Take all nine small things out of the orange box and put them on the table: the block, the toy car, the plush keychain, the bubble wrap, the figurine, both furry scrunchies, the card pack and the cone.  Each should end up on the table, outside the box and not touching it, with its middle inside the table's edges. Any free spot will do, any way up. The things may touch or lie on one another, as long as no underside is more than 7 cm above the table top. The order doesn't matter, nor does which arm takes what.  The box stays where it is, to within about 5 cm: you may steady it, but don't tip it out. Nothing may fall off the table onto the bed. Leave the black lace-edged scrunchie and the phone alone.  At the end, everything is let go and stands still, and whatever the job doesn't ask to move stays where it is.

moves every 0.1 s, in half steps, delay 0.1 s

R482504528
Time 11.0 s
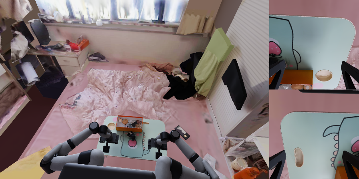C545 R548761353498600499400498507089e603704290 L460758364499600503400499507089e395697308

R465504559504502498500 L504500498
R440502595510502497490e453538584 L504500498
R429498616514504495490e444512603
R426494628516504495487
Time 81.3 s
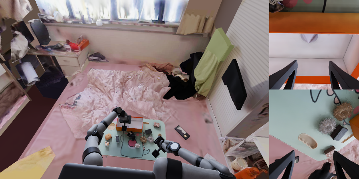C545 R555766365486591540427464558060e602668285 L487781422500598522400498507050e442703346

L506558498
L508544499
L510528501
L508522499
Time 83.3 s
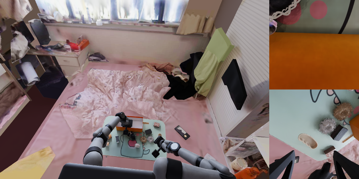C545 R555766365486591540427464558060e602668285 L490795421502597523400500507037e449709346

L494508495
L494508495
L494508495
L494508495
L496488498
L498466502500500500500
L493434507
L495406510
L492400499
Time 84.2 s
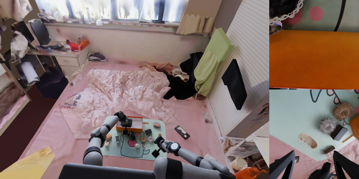C545 R555766365486591540427464558060e602668285 L489790420502598521400501505037e444707345

L490412479506502502500
L487448445506500502500
L484474421506498502500
L485496393506500502500e405508442
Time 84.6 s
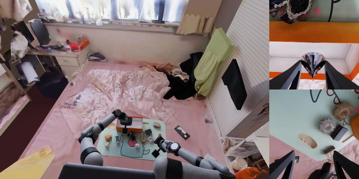C545 R555766365486591540427464558060e602668285 L489775413502597525400501507037e430702341

L484506379506500502500e408510433
L486512375506500500500
L484512381506498502500
L485524411508498501500
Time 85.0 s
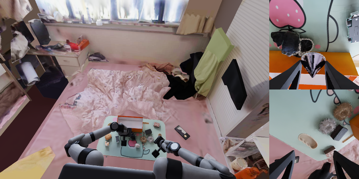C545 R555766365486591540427464558060e602668285 L488776388503596529400501507037e414703330

L490542431
L497558460
L500564478502500500500
L508550495
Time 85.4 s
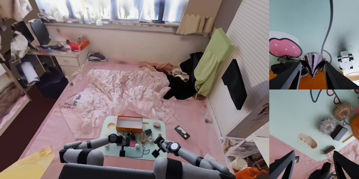C545 R555766365486591540427464558060e602668285 L486786375501595531400499507037e409706322

L506538502
L508524503
L508516505
L506506505502500498514
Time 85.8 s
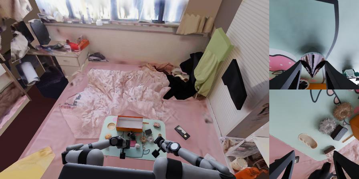C545 R555766365486591540427464558060e602668285 L486794374501595532400499507037e411711321

L506498505502500498512
L506494505502500498508
L506494505
L506494505
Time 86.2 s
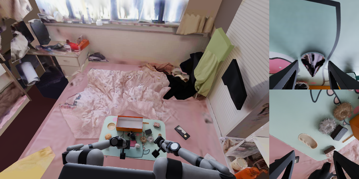C545 R555766365486591540427464558060e602668285 L486795374501595532400499506047e411712321

L504496504
L502498504
L502498502
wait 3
L500462502
L500424502
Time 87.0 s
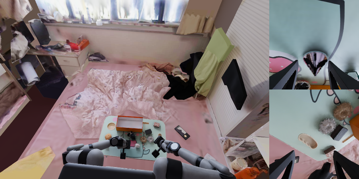C545 R555766365486591540427464558060e602668285 L487794374502595532400500506047e411711322

L496384502500500502533
L490370505500500502533
L489392507502500502524
L488426503502500504508
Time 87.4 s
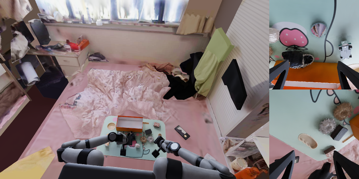C545 R555766365486591540427464558060e602668285 L488772375504595532400502506079e407701322

L490470495
L496492494
L494500497
L494500497
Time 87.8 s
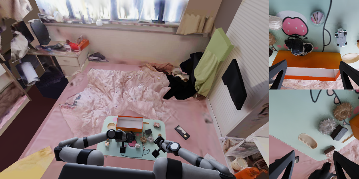C545 R555766365486591540427464558060e602668285 L487766375503594534400501506083e406696323

L494500497
L494500497
L496500496
hold
hold
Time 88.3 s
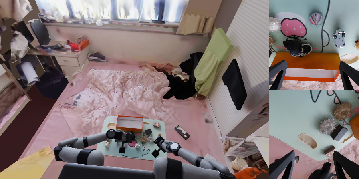C545 R555766365486591540427464558060e602668285 L486766375502594533400500505083e406696322

hold
hold
hold
hold
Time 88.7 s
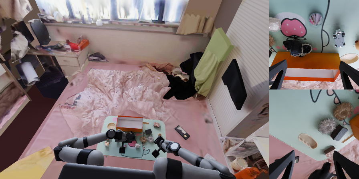C545 R555766365486591540427464558060e602668285 L487766375502594533400500506083e405695322

hold
hold
hold
hold
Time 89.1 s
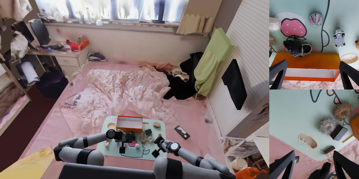C545 R555766365486591540427464558060e602668285 L487766375502594533400500506083e405695322

hold
hold
hold
hold
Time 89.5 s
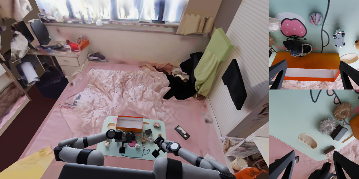C545 R555766365486591540427464558060e602668285 L487766375502594533400500506083e405695322

done
